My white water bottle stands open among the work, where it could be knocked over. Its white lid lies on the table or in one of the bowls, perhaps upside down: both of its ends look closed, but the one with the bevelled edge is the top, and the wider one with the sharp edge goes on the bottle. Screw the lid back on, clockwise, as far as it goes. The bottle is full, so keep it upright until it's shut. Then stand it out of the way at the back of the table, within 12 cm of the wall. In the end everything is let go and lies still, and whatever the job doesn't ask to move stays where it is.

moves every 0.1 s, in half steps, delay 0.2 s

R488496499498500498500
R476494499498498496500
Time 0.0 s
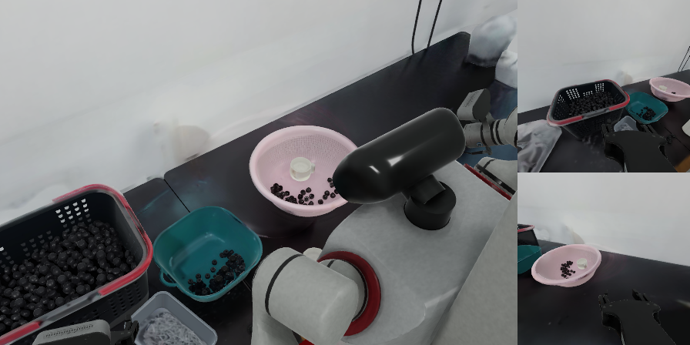C548 R604739487433559546556499583064e647690398 L442706349482556581598502520063e500687288

R453488497497494490500
R437484495494494487500
R449484498497494490500
R451488498497494490500
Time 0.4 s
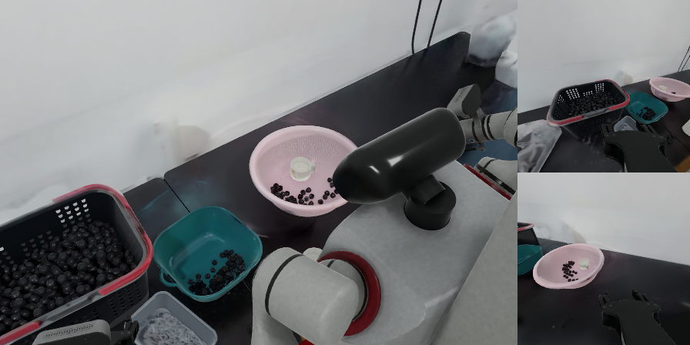C548 R597737487435563543555499584064e646690399 L442706349482556581598502520063e500687288

R441490497492496487500
R425482497494492485500
R456490499499494490500
R456494499499494490500
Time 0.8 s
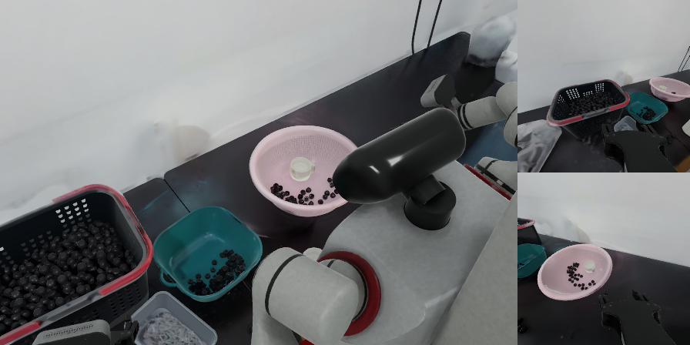C548 R585734486439570538553500585064e644690404 L442706349482556581598502520063e500687288

R443500499492496485500
R421490497494490485500
R454494501497492490500
R456500499497494490500
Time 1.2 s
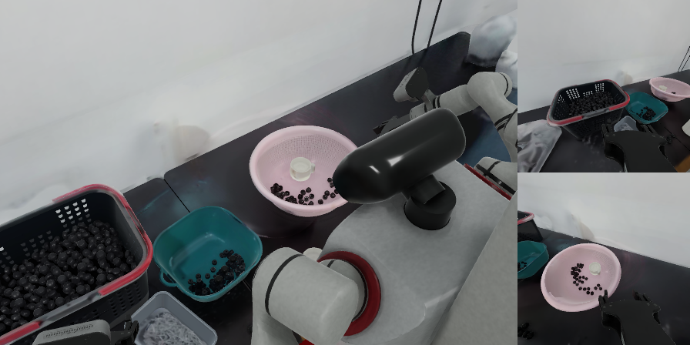C548 R574733485445577533550499587064e639690413 L442706349482556581598502520063e500687288

R443508497492496487500
R423502495492490485500
R454502499497494490500
R456508499497494490500
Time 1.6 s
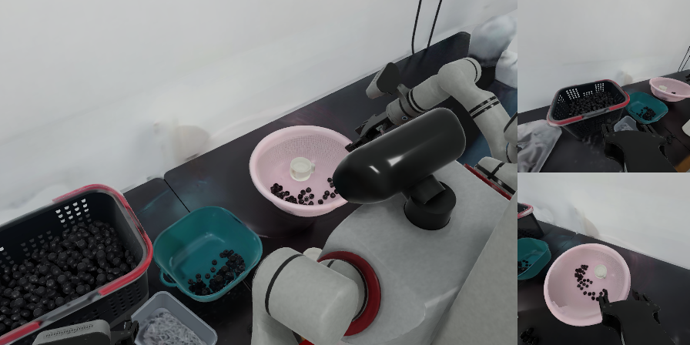C548 R563734485450582527546499589064e632688423 L442706349482556581598502520063e500687288

R445524496492496487500
R433518494493494489500
R441528497495494489500
R448540500495494489500
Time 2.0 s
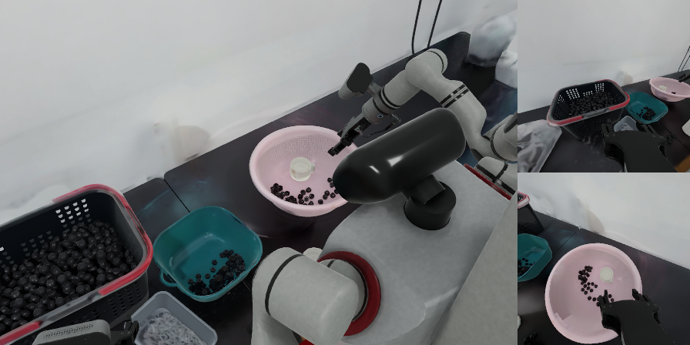C548 R553737484456587521543500590064e621685431 L442706349482556581598502520063e500687288

R460530499497496494500
R468526502500498496500
R476532503
R476530501498498498500
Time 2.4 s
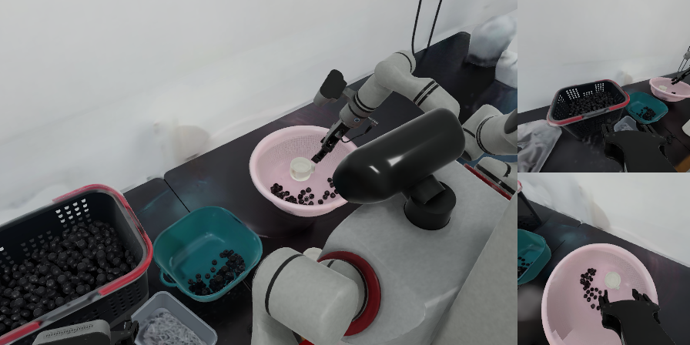C548 R544744484461591517541500591064e612683434 L442706349482556581598502520063e500687288

R484520500
R488516501
R490516503
R492516501
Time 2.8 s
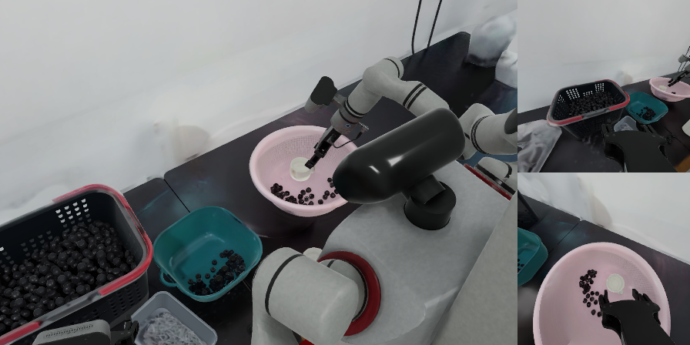C548 R540749485462591516540500592064e608683435 L442706349482556581598502520063e500687288

R492514501
R492514501
R494506501
R494506501
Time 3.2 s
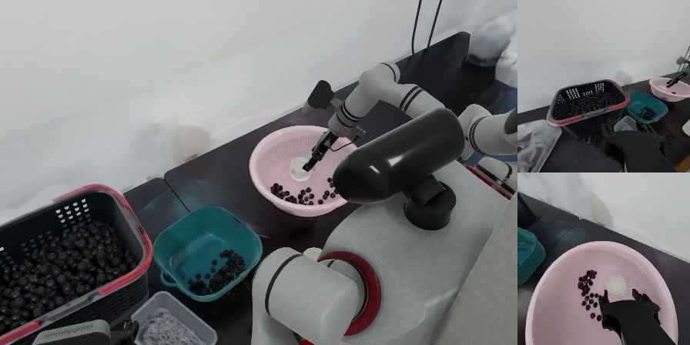C548 R539752485462591516540500592064e606683434 L442706349482556581598502520063e500687288

R494510501
R496510500
R496504500
hold
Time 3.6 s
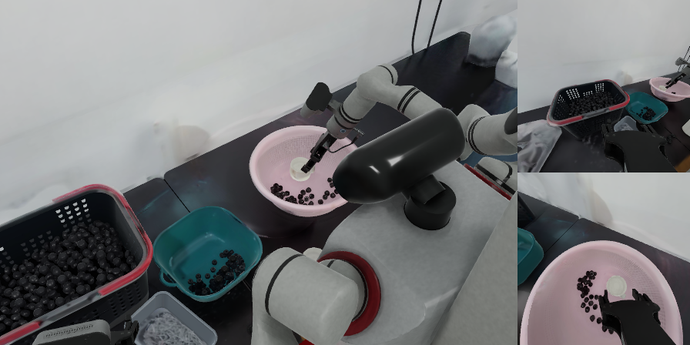C548 R538754486462591516540500592064e606683434 L442706349482556581598502520063e500687288

hold
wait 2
R492510501
R486520502
R486522502
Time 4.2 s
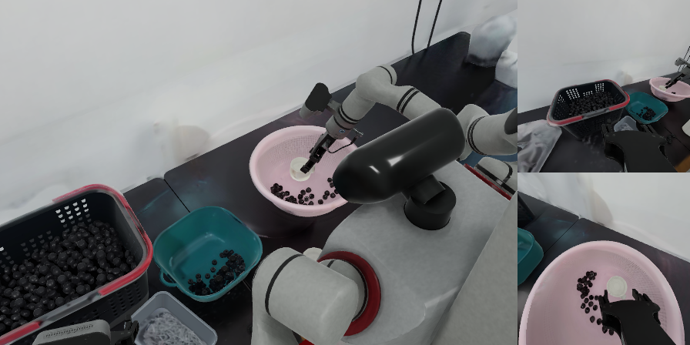C548 R538754486462591516540500592064e605683434 L442706349482556581598502520063e500687288

R486522502
R488522503
R490520503
R490518503
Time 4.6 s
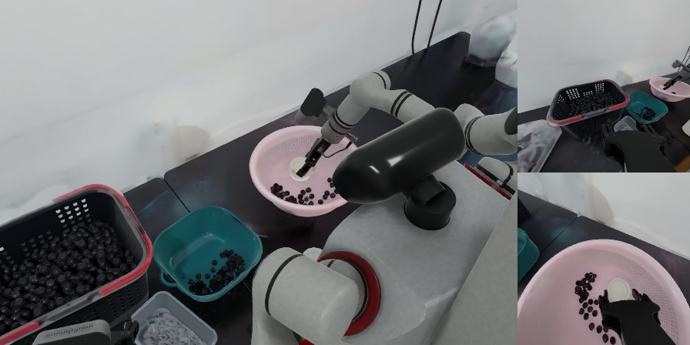C548 R535759486463591516540500592064e602682434 L442706349482556581598502520063e500687288

R490516503
R490514501
R492510501
R494506501
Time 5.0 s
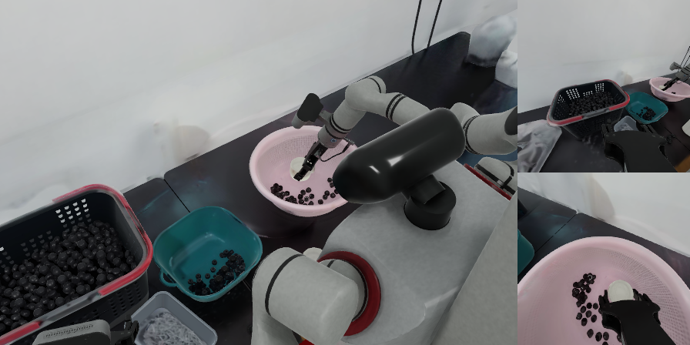C548 R534763487463591516540500592064e600682434 L442706349482556581598502520063e500687288

R494504501
R496500500500500500479
R498498500500500500479
R498498500500500500486
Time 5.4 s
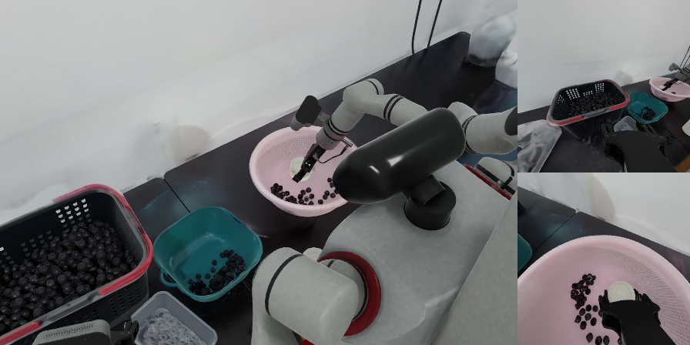C548 R533765487463591516540500592061e598681434 L442706349482556581598502520063e500687288

R500500500500500500486
R500500500500500500486
R500486500
R500470500
R502446502
R508434503
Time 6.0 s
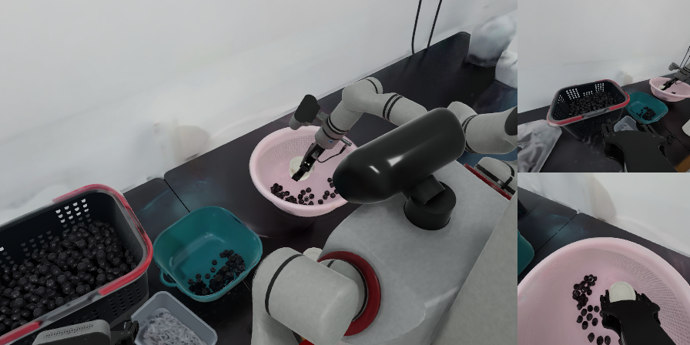C548 R532762487463591516539500592058e599681434 L442706349482556581598502520063e500687288

R491422475491496513490
R473416443483490526490
R467418427477488531490
R469418429477488531490
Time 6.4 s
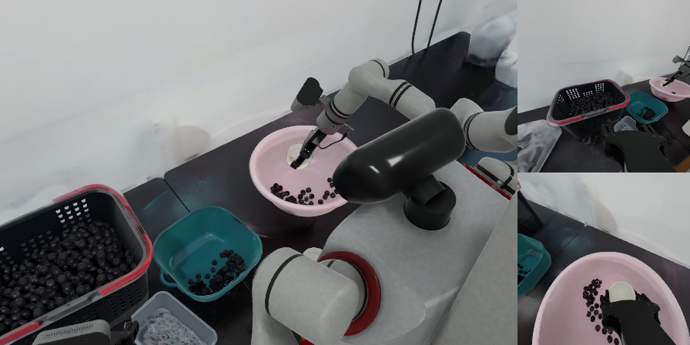C548 R530748483456589512537506593058e602681436 L442706349482556581598502520063e500687288

R468416431479488531490
R467416429479488531490
R483452458486494518490
R496488486495498505490
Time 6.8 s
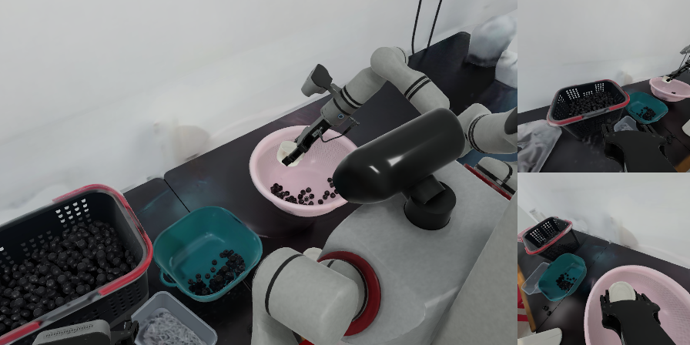C548 R522730468437577494524527593058e606682435 L442706349482556581598502520063e500687288

hold
hold
hold
hold
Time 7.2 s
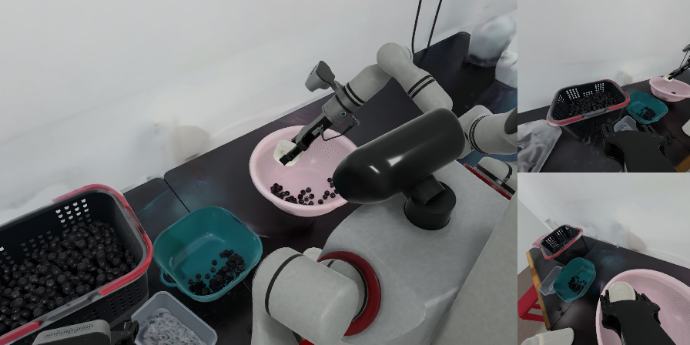C548 R521726465434574489521532593057e606682435 L442706349482556581598502520063e500687288

R493490489495498505490e496500498
R469464455482492518490e486500498
R440424414466482534490e471502493
R424380388454474552490e459500491
R428338384451470566490e454500487
R447314393452472572490e454502485
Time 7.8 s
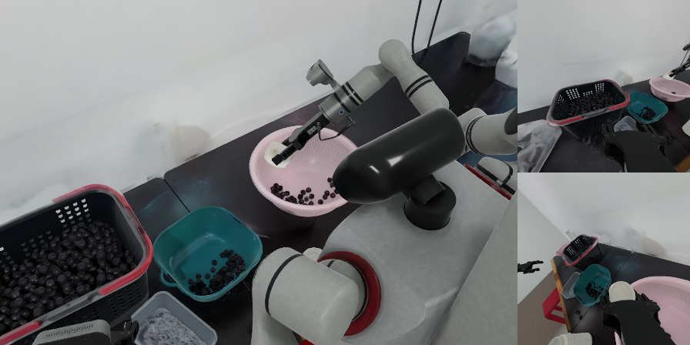C548 R513715453423558472505550587057e603683434 L442706349482556581598502520063e500687288

R472316419458476569490e458500485
R492346447469482560490e464498488
R501402472480490539490e477498493
R503462488492496515490e492500497
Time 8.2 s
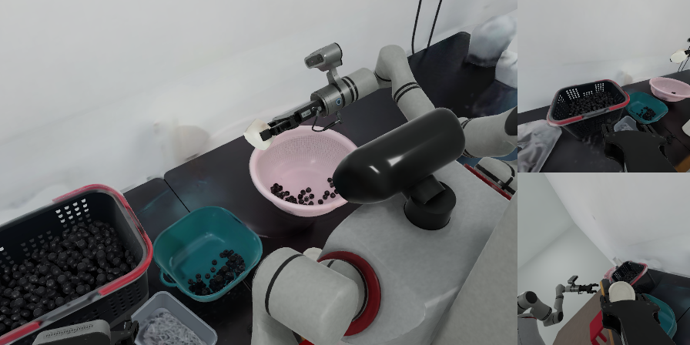C548 R504680435415504447462565565057e595683431 L442706349482556581598502520063e500687288

R502492496
hold
hold
hold
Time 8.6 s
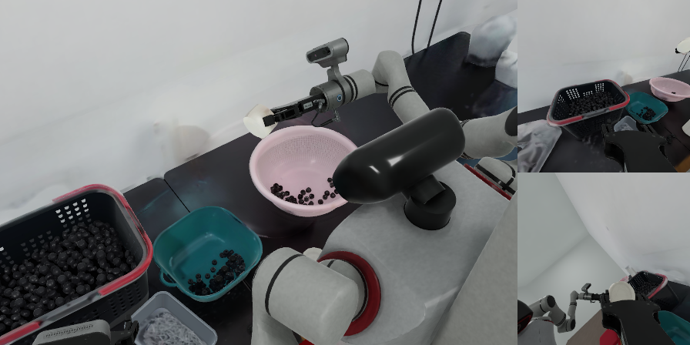C548 R504671432417491444452564560057e592683430 L442706349482556581598502520063e499687288

L504498516504504502500e496502504
L517492556514518502500e488510520
L537482608527536505500e476518539
L558466652539548507500e469524558
L582450680551556508500e467526576
L603434687557562509500e464524589
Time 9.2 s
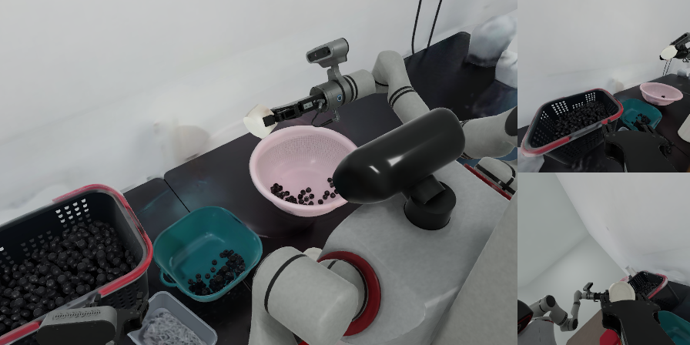C548 R504671432417490444452564560057e592683430 L447703364496545589600505502063e496690293

L620422679559560509500e467518597
L632416662559556507500e474514600
L639416639555552504500e481508599
L632424611547544503500e486502590
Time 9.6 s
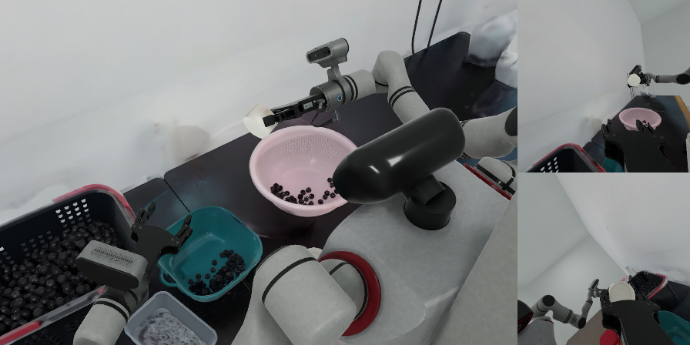C548 R504671432417491444452564560057e592683430 L469690400534508594592520465063e490694311

L617438585536536502500e493498575
L591454558526526499500e499496557
L556472534516514500500e500498534
L522488514506506499500e502498514
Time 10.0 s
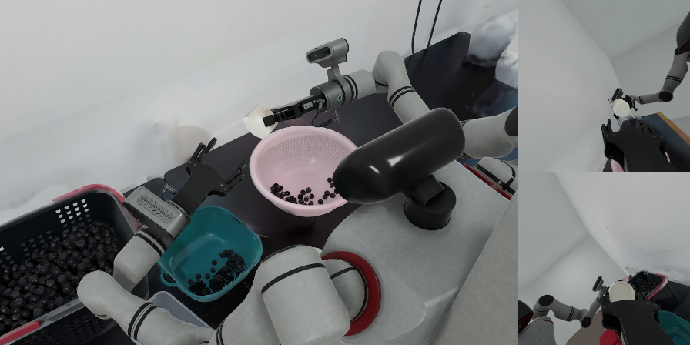C548 R504671432417491444452564560057e592683430 L494676421560482578578536449063e487694327

L502496504
hold
hold
hold
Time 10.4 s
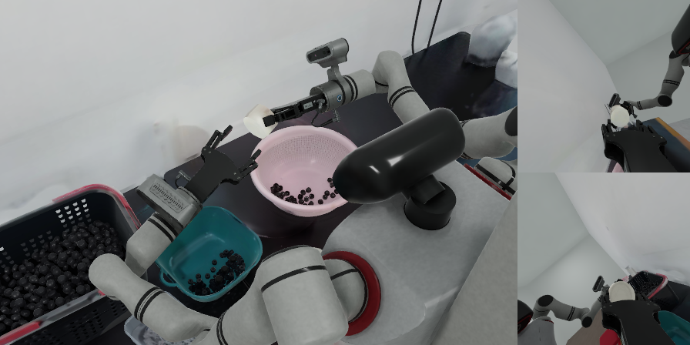C548 R504671432417491444452564560057e592683430 L499674424563478574576538447063e487694331

R495502495 L502498504
R491504491 L507496511
R488504487 L512496515
R489504489 L514496514
R491504493 L509498509
